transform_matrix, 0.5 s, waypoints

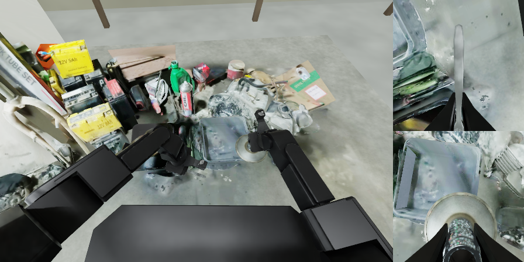R 552 -197 180, 49 10 -87, 21 -98 1, 34. L 454 74 123, -7 -19 -98, -94 34 0, 9. Base. Camera 218 24 780, 53 1 -85, 1 -100 0
right matrix: 0.846 0.210 0.490 0.552 0.185 -0.978 0.100 -0.197 0.500 0.006 -0.866 0.180; gripper: 0.034
left matrix: -0.331 -0.941 -0.072 0.454 -0.921 0.339 -0.194 0.074 0.207 0.002 -0.978 0.123; gripper: 0.009
base: 0.000 0.000 0.000

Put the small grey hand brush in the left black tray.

right gripper: 0.000
left matrix: -0.331 -0.941 -0.071 0.454 -0.921 0.339 -0.194 0.074 0.206 0.001 -0.979 0.124; gripper: 0.000
base: 0.023 0.009 0.000
